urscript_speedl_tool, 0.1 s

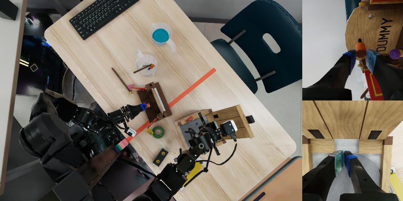R 247 902 -52, 44 88 19, 41 -1 -91, 0. L -26 945 37, 91 19 37, -18 98 -6, 15. Camera 1074, 0 100 6, 100 0 0

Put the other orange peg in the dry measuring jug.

speedl(in_tool([0.000, 0.011, -0.005, -0.03, 0.03, 0.02]), a=5) # right
rq_move(255) # right
speedl(in_tool([-0.113, -0.068, 0.022, -0.44, 0.09, -0.28]), a=5) # left
rq_move(255) # left
